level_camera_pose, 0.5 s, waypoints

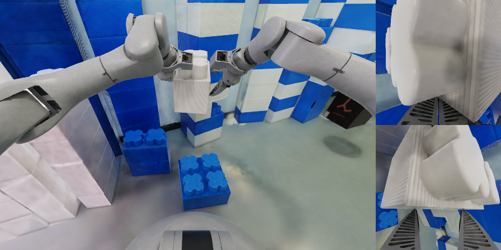R 109 277 655, -34 64 68, 8 -71 70, 99. L -62 262 671, 8 64 76, -3 77 -64, 0. Base. Camera 1052, 0 62 78, 100 0 0
R527569414466564568508429570099 L484565418508564576497577436000 B500500500

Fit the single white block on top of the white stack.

R527549416466564569509430570100 L485545420508564576497577436000
